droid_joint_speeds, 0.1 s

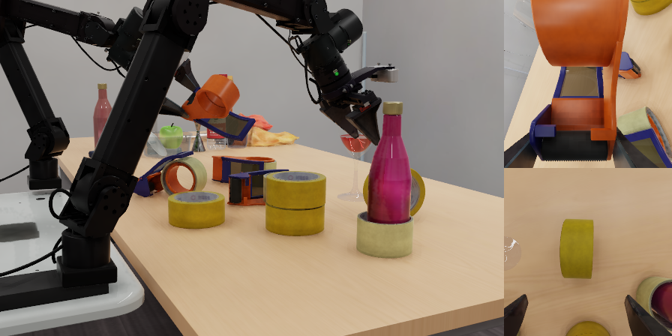R joints 16 115 108 -52 14 24, 498 -206 159, 51 -10 -86, -20 -98 -1, 87. L joints -43 62 49 -23 -14 42, 285 105 203, 72 -35 -60, -69 -36 -63, 60. Camera -103 -1048 288, 41 89 -18, 91 -42 0

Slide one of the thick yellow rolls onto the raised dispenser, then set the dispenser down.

[0.02, 0.23, 0.36, -0.21, 0.01, 0.05, 0.00, 0.00, 0.00, 0.00, 0.00, 0.00, 0.00, 0.78]
